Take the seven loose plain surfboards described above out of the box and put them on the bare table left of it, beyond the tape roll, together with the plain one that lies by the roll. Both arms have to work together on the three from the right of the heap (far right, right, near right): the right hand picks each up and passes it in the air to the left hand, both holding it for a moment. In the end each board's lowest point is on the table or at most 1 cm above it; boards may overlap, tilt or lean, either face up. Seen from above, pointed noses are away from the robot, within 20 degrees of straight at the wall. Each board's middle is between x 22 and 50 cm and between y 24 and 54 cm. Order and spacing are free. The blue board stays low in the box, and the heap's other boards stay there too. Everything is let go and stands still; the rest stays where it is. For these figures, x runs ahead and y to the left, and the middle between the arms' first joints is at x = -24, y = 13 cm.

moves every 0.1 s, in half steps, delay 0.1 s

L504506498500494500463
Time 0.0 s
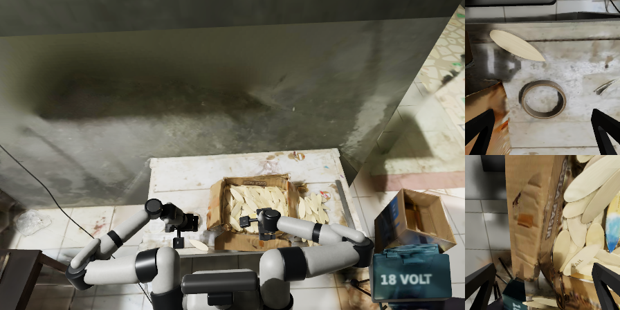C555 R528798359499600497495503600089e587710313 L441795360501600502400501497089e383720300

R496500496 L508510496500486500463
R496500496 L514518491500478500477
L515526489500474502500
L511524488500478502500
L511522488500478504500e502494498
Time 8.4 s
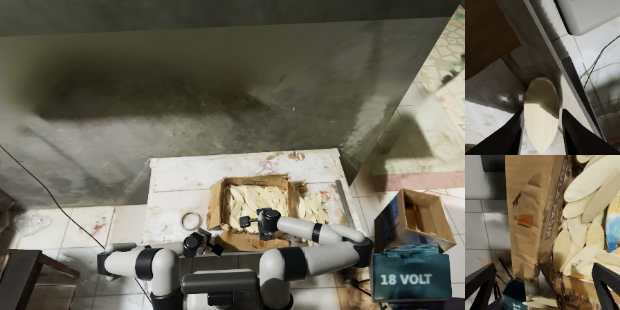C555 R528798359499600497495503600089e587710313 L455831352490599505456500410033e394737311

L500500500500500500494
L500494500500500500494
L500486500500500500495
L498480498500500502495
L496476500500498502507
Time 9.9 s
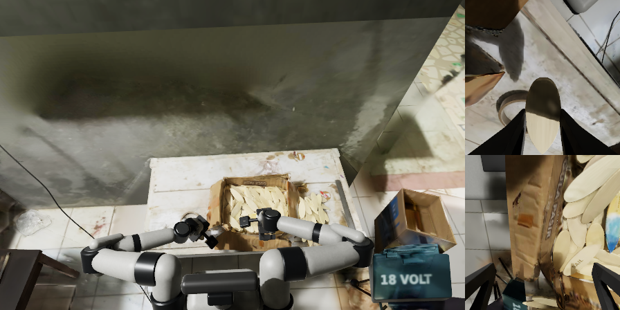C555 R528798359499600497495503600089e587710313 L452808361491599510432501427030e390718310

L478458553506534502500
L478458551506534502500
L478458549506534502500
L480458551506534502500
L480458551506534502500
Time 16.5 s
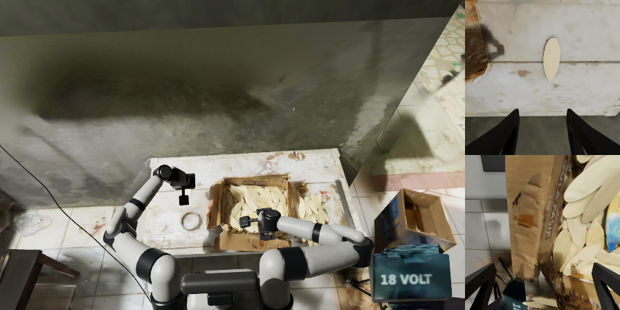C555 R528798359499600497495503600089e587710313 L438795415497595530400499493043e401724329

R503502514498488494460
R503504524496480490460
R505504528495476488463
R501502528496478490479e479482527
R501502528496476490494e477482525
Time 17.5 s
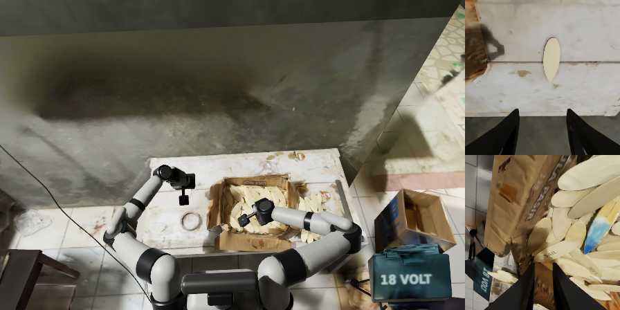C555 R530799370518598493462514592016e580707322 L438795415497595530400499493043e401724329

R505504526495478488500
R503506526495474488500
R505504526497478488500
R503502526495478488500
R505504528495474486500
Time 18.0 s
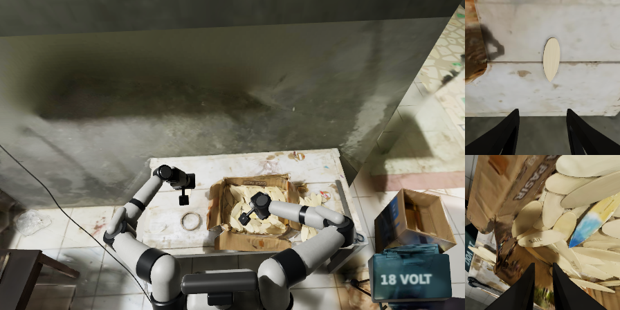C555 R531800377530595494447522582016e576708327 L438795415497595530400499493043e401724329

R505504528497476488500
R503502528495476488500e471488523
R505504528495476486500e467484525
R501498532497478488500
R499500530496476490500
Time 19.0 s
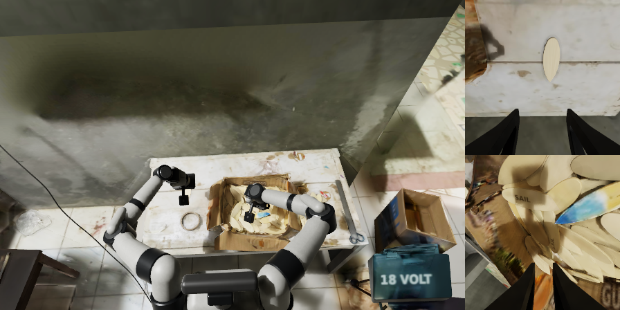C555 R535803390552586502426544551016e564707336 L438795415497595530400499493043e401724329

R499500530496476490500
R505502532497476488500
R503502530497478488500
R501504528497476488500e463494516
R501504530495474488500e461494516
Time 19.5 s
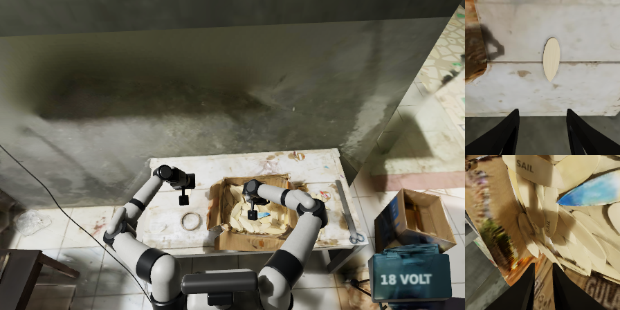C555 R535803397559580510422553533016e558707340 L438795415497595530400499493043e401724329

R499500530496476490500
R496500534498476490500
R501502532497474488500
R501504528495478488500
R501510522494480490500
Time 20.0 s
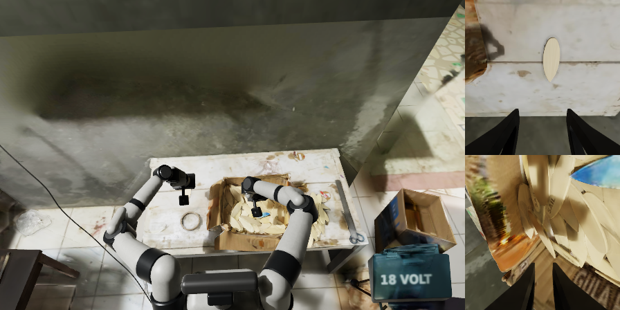C555 R536803404564574521423563514016e551708343 L438795415497595530400499493043e401724329

R505516522496480492500
R507518522496480492500
R511518519496484492500
R509520514496488494500
R509520512496490496500
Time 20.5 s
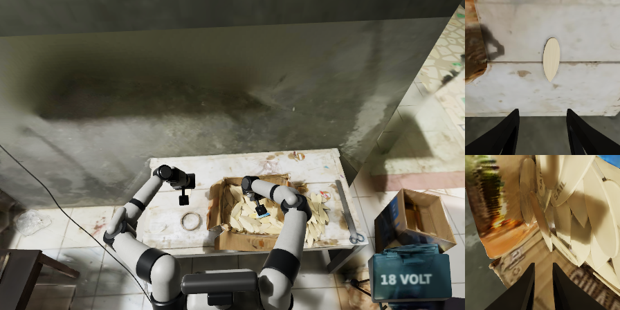C555 R538806410566570529427568500016e547711345 L438795415497595530400499493043e401724329

R510520510496490496500
R510518508498490496500
R508518506498492496500
R508516506496494496500
R508514506498494496500
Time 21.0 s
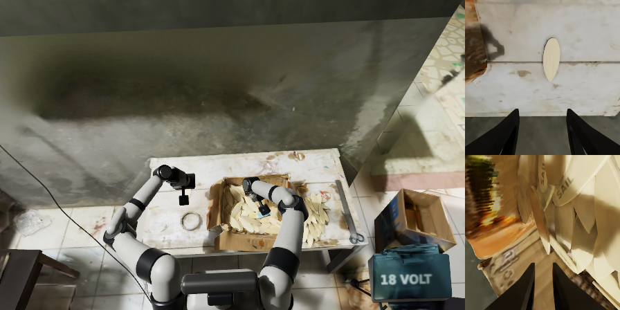C555 R541810412566568532430571494016e545714346 L438795415497595530400499493043e401724329

R506512506498494498500
R506512506498494498500
R506510506
R504510504498496498500
R504510502
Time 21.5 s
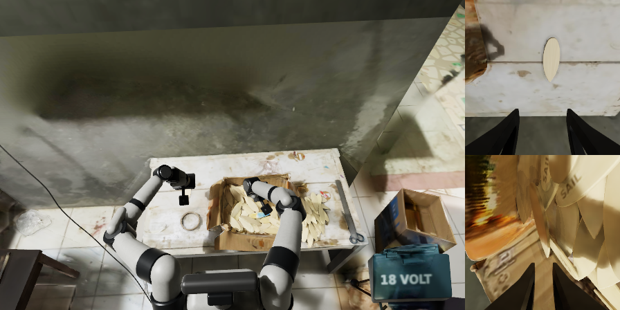C555 R543813414566567534432572490016e543716347 L438795415497595530400499493043e401724329

R504510504498496498500
R506510504498494496500
R506510502498496498500
R504510502498496498500
R506508504
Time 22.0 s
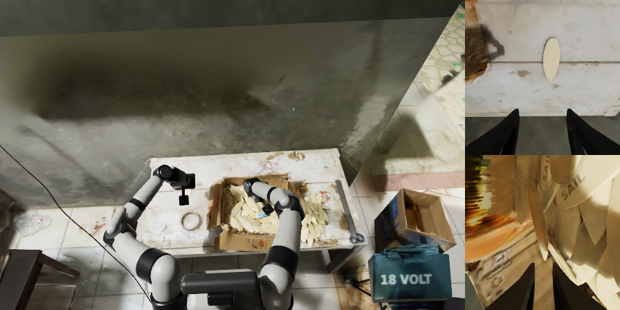C555 R544815415566566536433573487016e542717347 L438795415497595530400499493043e401724329

R504510504498496498500
R504510504
R506510502498496498500
R504506502
R502504500
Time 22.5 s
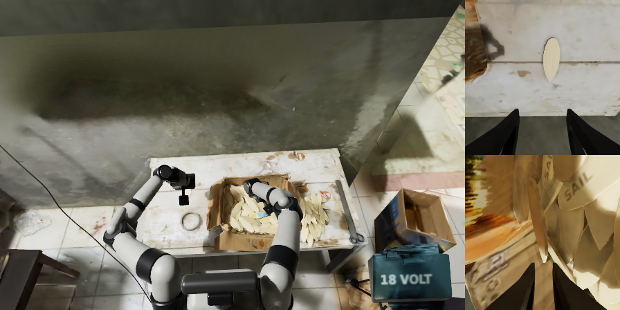C555 R545816416566565537435574485016e542719347 L438795415497595530400499493043e401724329

hold
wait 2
R504504500
R506506502
R508508502
R506508502
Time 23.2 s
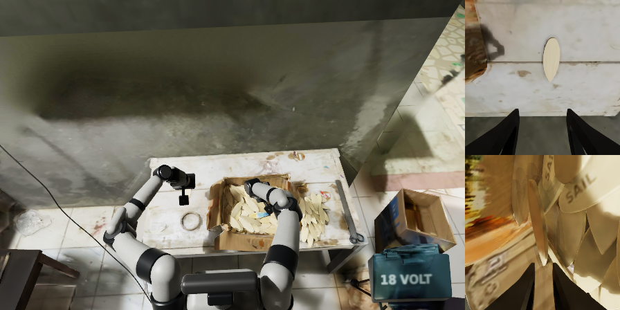C555 R546817417566565537435574485016e541720347 L438795415497595530400499493043e401724329

R504508502
R504506502
R504506502500502500500
R506506504
R504508504
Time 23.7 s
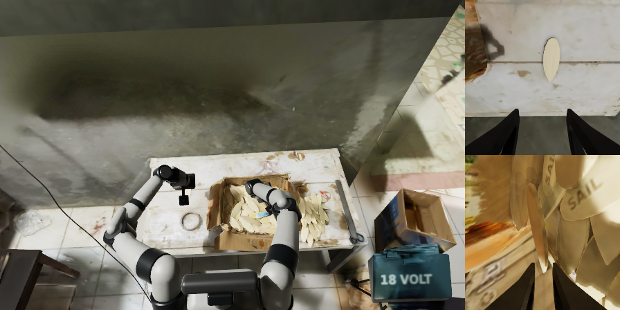C555 R548819417566565537435575485016e541721347 L438795415497595530400499493043e401724329

R504508504
R502504502
hold
hold
hold
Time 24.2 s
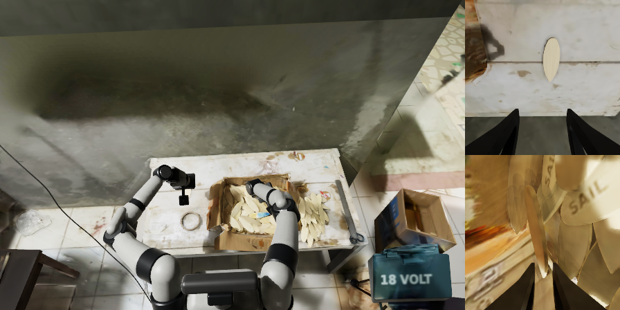C555 R549820418567565537435575485016e540722347 L438795415497595530400499493043e401724329

hold
R500502502
R504504502
R506506502
R504506502
R504506502
R504506502
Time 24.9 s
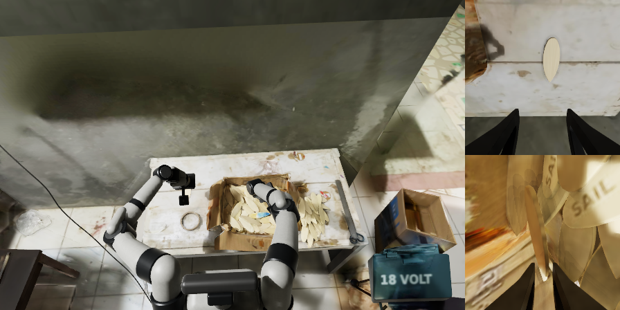C555 R550821418566565537435575485016e540723348 L438795415497595530400499493043e401724329

R506506502
R504504502
R502506502
R502508504
R506508502
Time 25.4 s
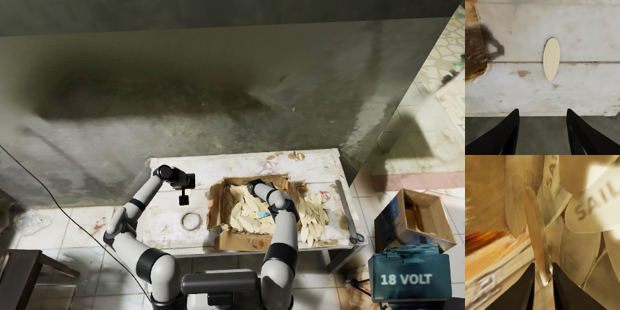C555 R551822419566565537435575485016e539724348 L438795415497595530400499493043e401724329

R504504500
R502502500
hold
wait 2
R502500500500502500484
R502500500500502500484
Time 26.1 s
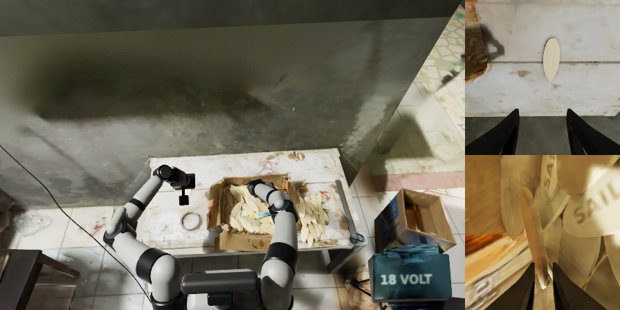C555 R551823419566565537435574485014e539725348 L438795415497595530400499493043e401724329

R504500502500502500490
R504502500500502500492
R504502500502500500492
R504502500502500500492
R500498502
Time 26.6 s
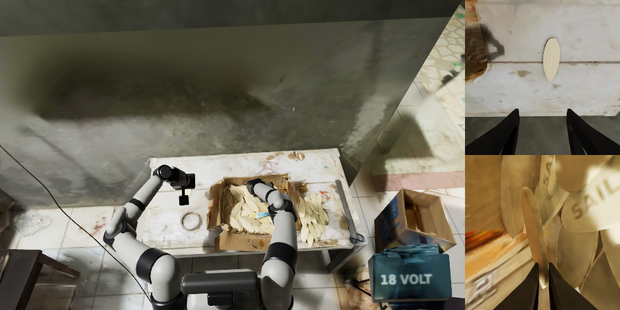C555 R550823419566566536435574484008e538725348 L438795415497595530400499493043e401724329

R498492500
R494488500
R490486498502502500494
R484480493500502500495
R478478491
R472468491
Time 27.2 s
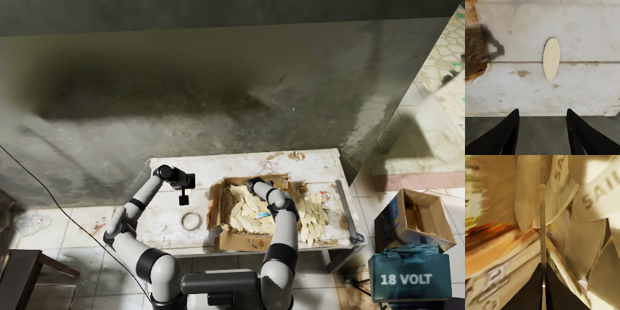C555 R549819419567565536435575486001e540722348 L438795415497595530400499493043e401724329

R476456489
R484424493
R494398496
R496396500
R496410500
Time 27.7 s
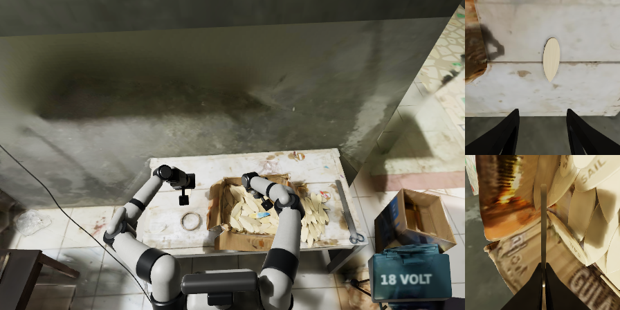C555 R541803416566566536434574485002e542711347 L438795415497595530400499493043e401724329

R500452496
R504484498
R506500496
R504502496
R504500496
R504500496
R502500496
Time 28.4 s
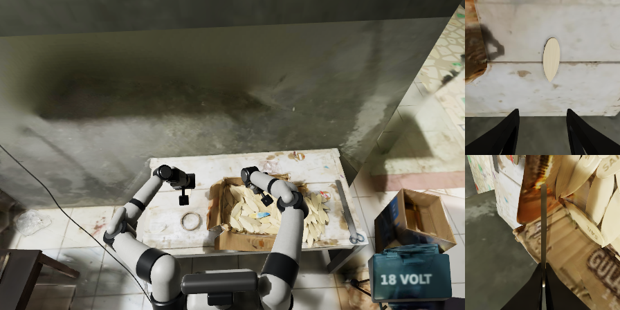C555 R541795417566565536435574486002e543705345 L438795415497595530400499493043e401724329

hold
hold
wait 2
R490500500500502510498e504496498
R462498498496510534498e510488494
R420486502497522564498e518478493
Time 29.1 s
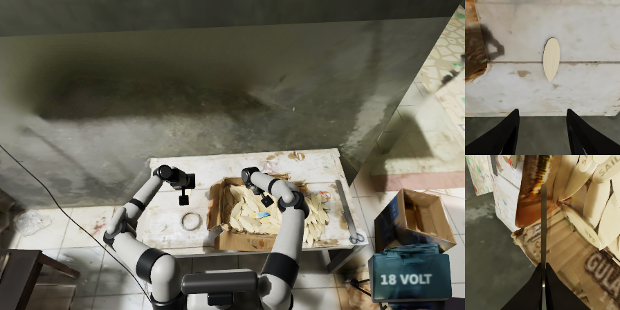C555 R540796415564569534431571485002e544704344 L438795415497595530400499493043e401724329

R377452518500528588498e525468487
R348410531503528604498e529462483
R342364545507526612498e531460479
R353322555513522611498e531462477
R383306557516518597498e529466479
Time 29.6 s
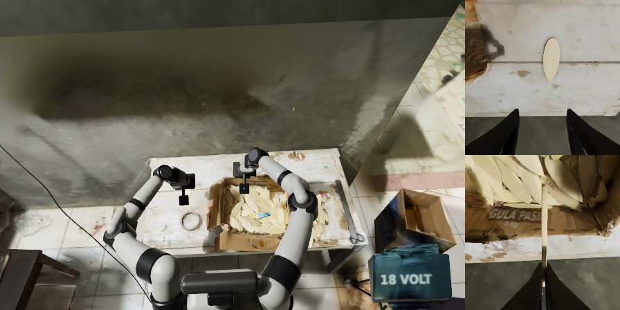C555 R504775421493596527400491505002e550697341 L438795415497595530400499493043e401724329

R420326542515512575498e523474481
R459386526512508547498e515482487
R486454509505504518498e506492494
R498494502
hold
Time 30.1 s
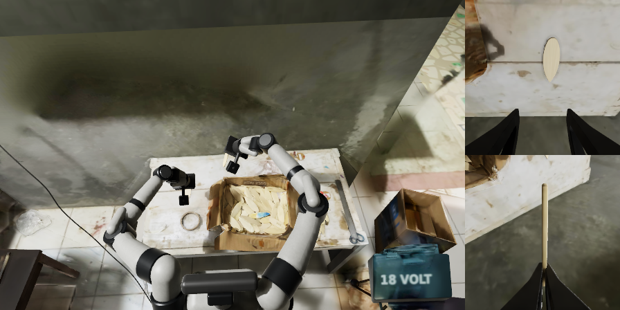C555 R489745428454580537416447510002e554691338 L438795415497595530400499493043e402724329

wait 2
L516492503500502492500e500502502
L560468509501506470500e502508504
L613428515505512440500e506514506
L643386517508518420500e508520508
L650348509510522410500e508524510
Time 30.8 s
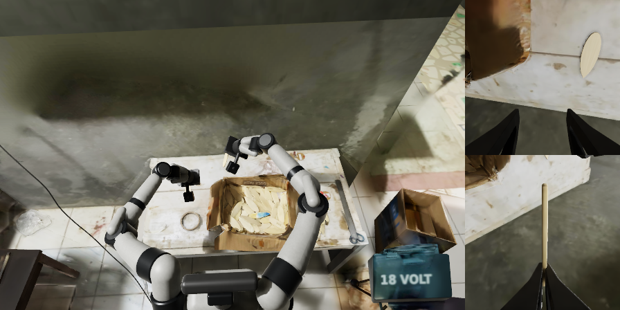C555 R489745428454580537416447510002e554691338 L452786417525592531404527498043e402726329

L630324500512524408500e510524510
L597328488512524416500e508524508
L559354485511518432500e506520504
L531406485508512458500e504514502
L512464491503508484500e502508502
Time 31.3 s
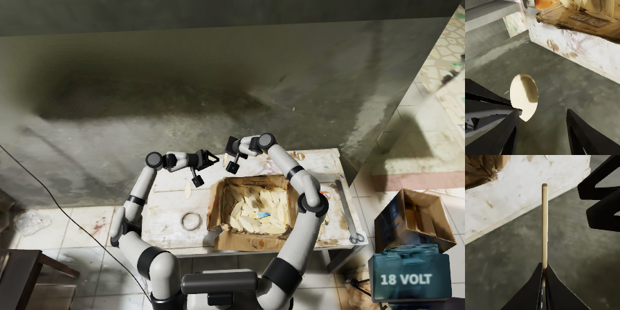C555 R489745428454580537416447510002e554691338 L477746417581550530444581517043e404731331

L504492494
L500496498
L498496500
L498496500
L498496500
L500496500
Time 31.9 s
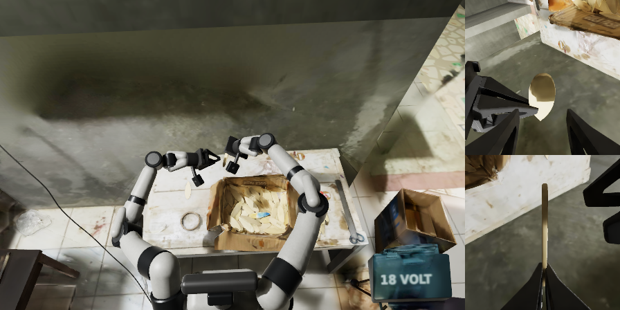C555 R489745428454580537416447510002e554691338 L478744416584547527448583519043e404732332

hold
hold
L508502502
L514506505
L518510505
L516512505
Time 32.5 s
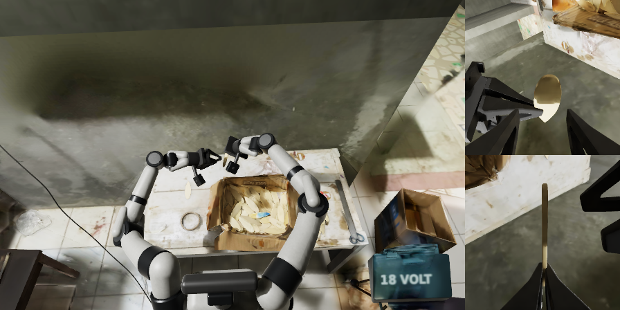C555 R489745428454580537416447510002e554691338 L480743416585545527449584520043e405732332

L512514507500500500500
L510514508
L510514504
L510510502
L508510502
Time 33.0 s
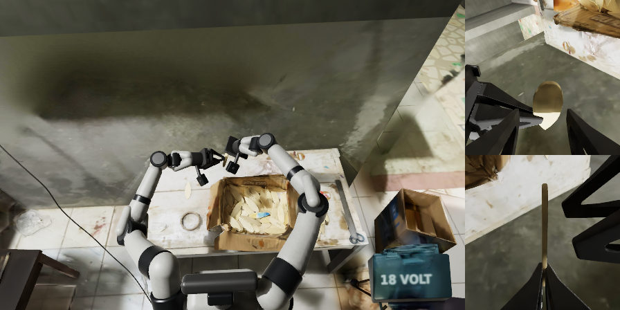C555 R489745428454580537416447510002e554691338 L483745417585545527450584520043e407734334

L508510504
L508512504
L510510504502500502500
L510510504
L510510502
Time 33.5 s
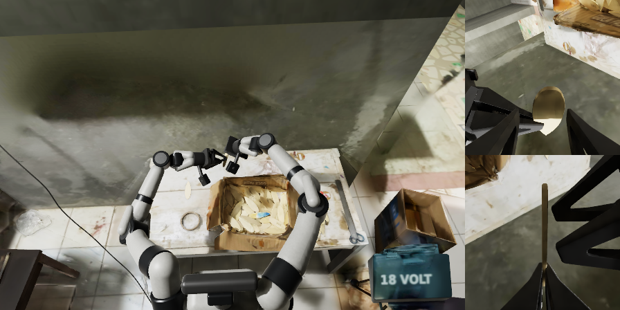C555 R489745428454580537416447510002e554691338 L485746418585545526449584521043e409735335

L508510504
L508510504
L508510504500500500500
L508510504
L508510504
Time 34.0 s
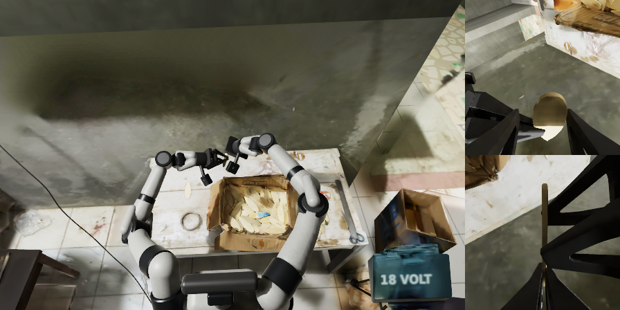C555 R489745428454580537416447510002e554691338 L487747419586544526450584522043e410736335

L504508500
L500506500
L500506500
L500506500
L500506500
L500504500
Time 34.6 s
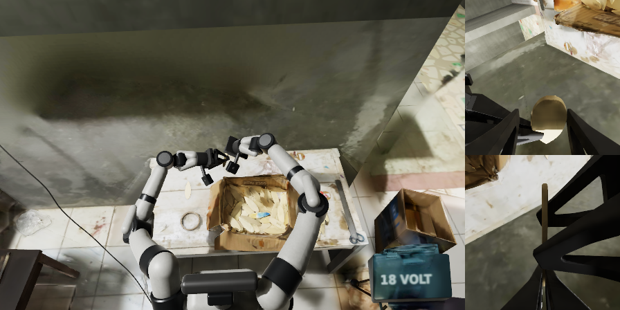C555 R489745428454580537416447510002e554691338 L488747419586544526450584522043e411736336

hold
L500502500500500500495
L500502500500500500495
L500502500500500500494
L500500500500500500494
L500500500500500500494
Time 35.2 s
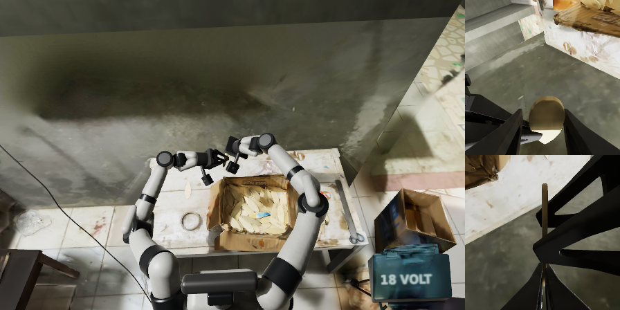C555 R489745428454580537416447510002e554691338 L487748419585545527449584521036e411736336

L500498500500500500494
L502496498500500500494
L502496498500500500494
L502500498500502500494
L502500498500502500495
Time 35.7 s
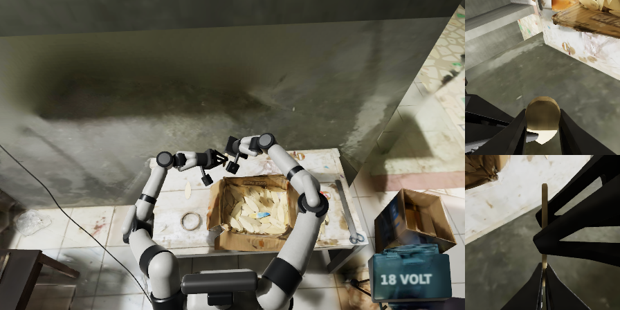C555 R489745428453580537416447510002e554691338 L487748419585545527449584521028e411736336

L502498498500500500495
L502498498500500500507
hold
hold
hold
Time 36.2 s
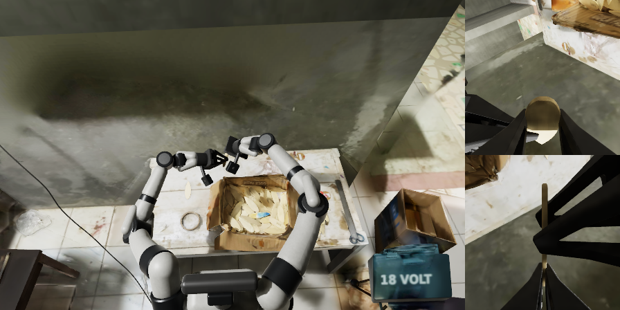C555 R489745428453580537416447510002e554691338 L487748419585545527449584521028e411736336

R500502502500500500514
R500500500500500500514
R500500500500500500511
L498502502
L498502502
L498502502
R510484492 L498502502
R519468485
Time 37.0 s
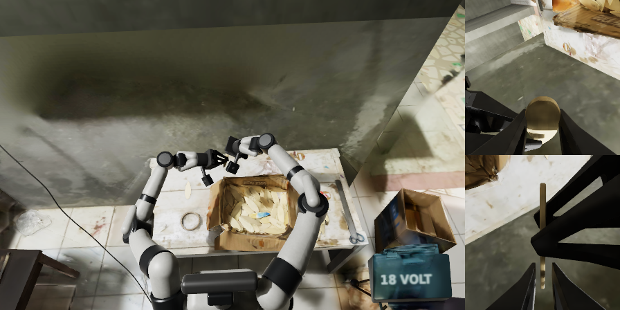C555 R489745428453580537416447510015e555691337 L488748419585545526449583522028e411736336

R525456483
R529456483
R519476487
R508492494
R500502496
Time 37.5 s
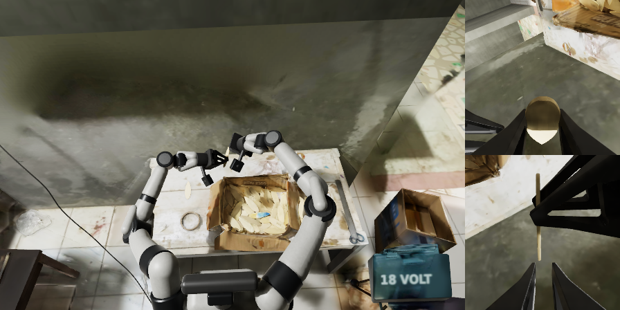C555 R493736426453579539416446510015e558687334 L488748419585545526449583521028e411736336

R500506494
R500506496
R500504496
hold
hold
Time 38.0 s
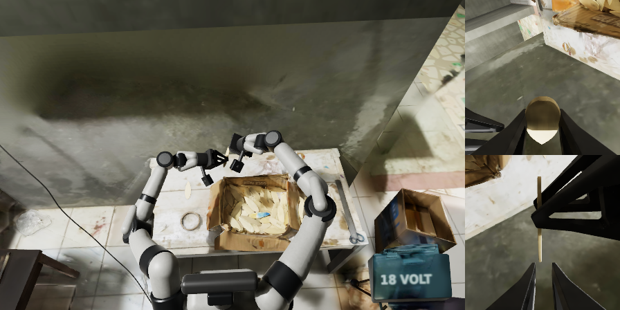C555 R493736425453580538416446509015e558687333 L488748419585545527449583521028e411736336

L496512506500498502500e502500500
L483542517498492508500e502502500
L463584530495486518500e500502498
L440622539493480528500e498502498
L414650542492474536500e496502496
L390666537494472544500e494502494
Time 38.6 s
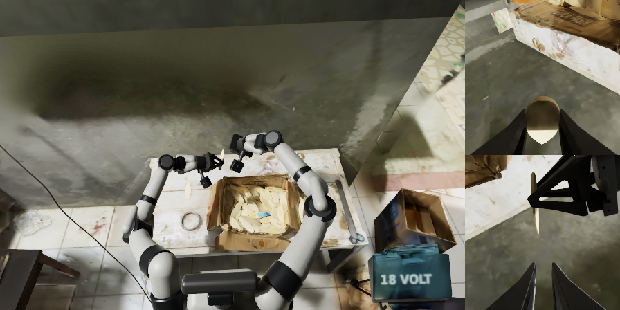C555 R493737425453580538416446509015e558687333 L479767426573559534435575511028e411736335

L367672526496474550500e494502492
L347670511500478554500e494502492
L338656497502484554500e492502492
L333636484500490554500e494504492
L339610477500494552500e494504492
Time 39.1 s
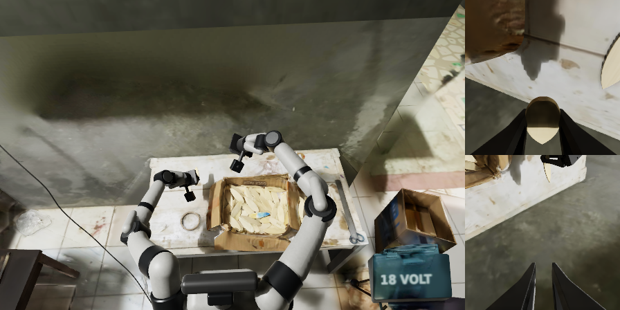C555 R493737425453580538416446509015e558687333 L442811429530585543407536493028e410737334

L357586471502500546500e494502492
L383562473500504538500e494502494
L409540478501504528500e496502496
L449520488501504516500e498500496
L482508493500504506500e500500498
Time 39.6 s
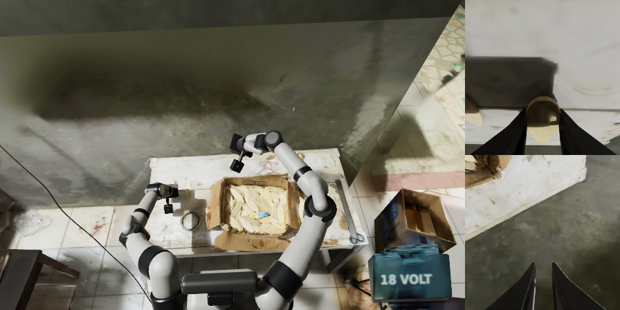C555 R493737425453580538416446509015e558687333 L411830423498590543400501492028e409738332

hold
L504498502
L504498502
hold
L502498502500500498516
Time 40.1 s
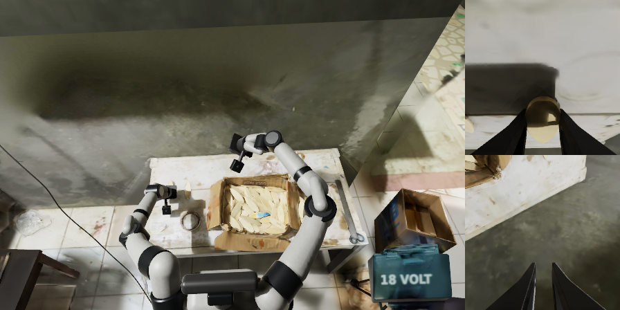C555 R493737425453580538416446509015e558687333 L410830422497590543400500493028e409738332

L502498502500500498516
L502500500500500500511
hold
hold
hold
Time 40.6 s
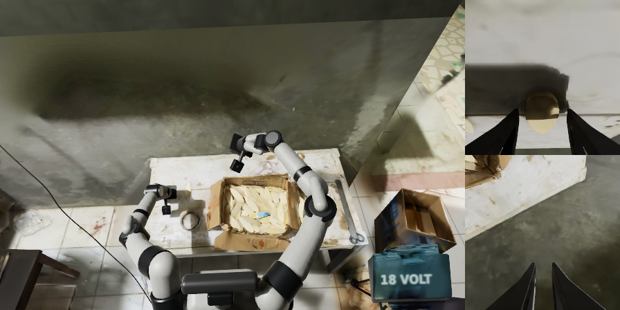C555 R493737425453580538416446509015e558687333 L409830422497590543400500493044e408737332

hold
L502474498
L500446498
L499416488
L497406476
L504404466
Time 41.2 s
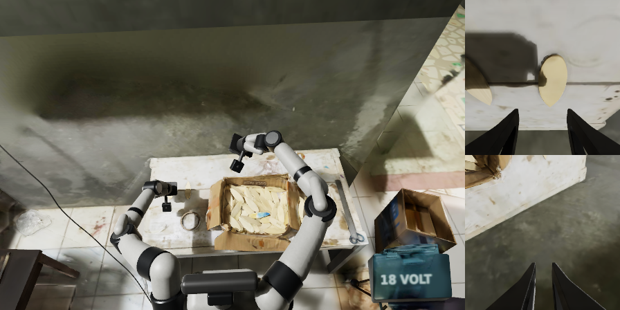C555 R493737425453580538416446509015e558687333 L413818421498590544400501494044e403731328

L502406466
L501418470
L499432474
L495466482
L492494490
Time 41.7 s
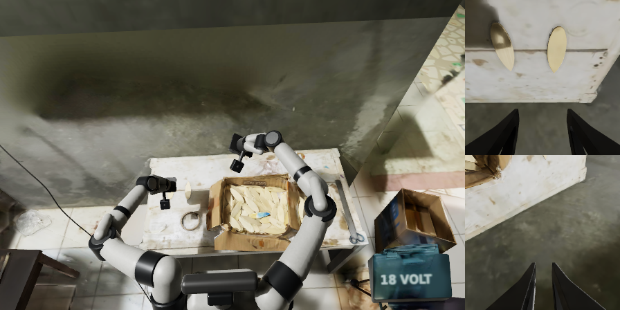C555 R493737425453580538416446509015e558687333 L416797416498589545400500494044e395717320

L494506494
L494508492
L494508492
L494508492
L496506496
L498504496
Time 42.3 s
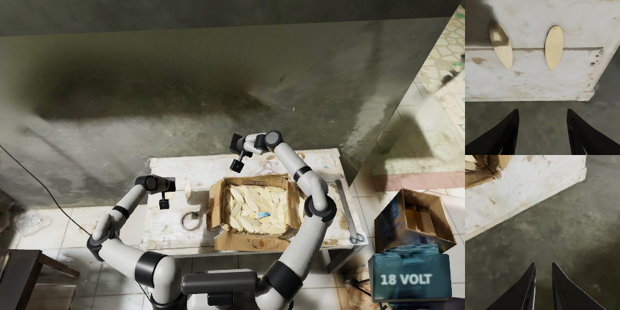C555 R493737425453580538416446509015e558687333 L415796415497590544400500494044e395716320

hold
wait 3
R514534497496500492500e502506502
R553620482488502465500e502522508
R606726453475502431500e503542516
R652786415466500408500e505560520
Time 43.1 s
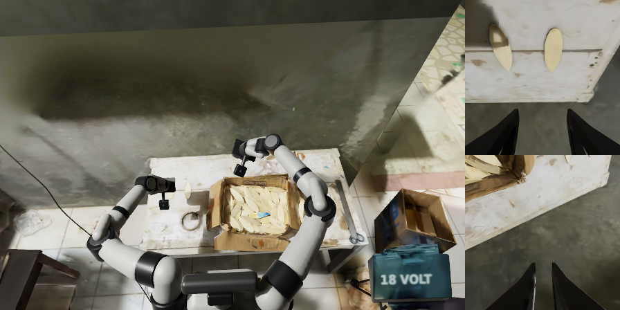C555 R502752422469589533408463513015e558689334 L415797415497590544400500494044e395716320

R593674438478498445500e501540514
R599650426483492443500e501540512
R644654408484484419500e500544510
R672682366474478409500e503562512
R627632388479478431500e504556508
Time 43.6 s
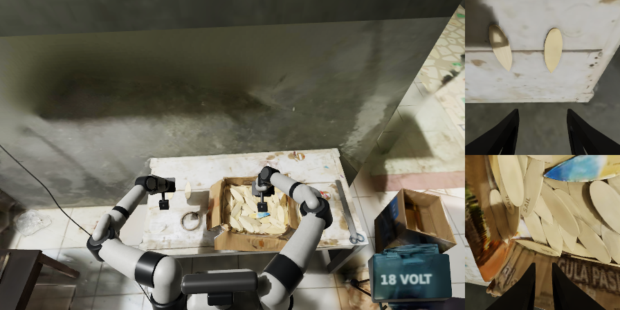C555 R540804399536592513407535508015e559700337 L415797414497590544400500494044e395716320

R562556449492482462500e500530506
R512512493501492488500e496510504
R496500504
R496498508
R496498506
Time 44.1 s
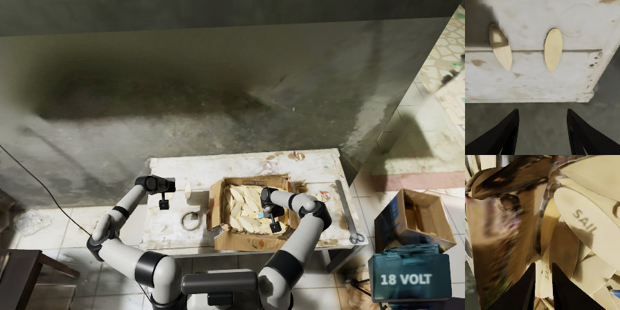C555 R553817387557582510418557497015e560707338 L415797414497590544400500494044e395716320

R496498506
R496498506
R496498506
R496498504
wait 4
R504508502500500500495
R510514502500500500495
